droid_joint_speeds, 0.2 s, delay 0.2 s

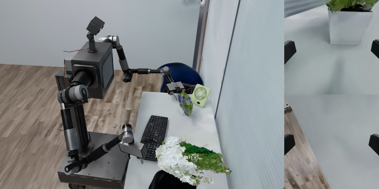R joints 113 -53 -83 -109 52 124 -59, 435 -462 102, 11 15 -98, 95 -30 7, 82. L joints -99 -75 94 -89 -82 59 69, 677 295 56, 49 -82 -28, -85 -52 4, 81. Torso joints 548. Base. Camera 644 -1477 1285, -14 81 -56, 99 17 0

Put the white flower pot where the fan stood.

[0.00, 0.00, 0.00, 0.00, 0.00, 0.00, 0.00, 0.00, 0.00, -0.05, -0.06, 0.00, 0.03, 0.03, 0.01, 0.00, 0.000, 0.000, 0.000, 0.00]
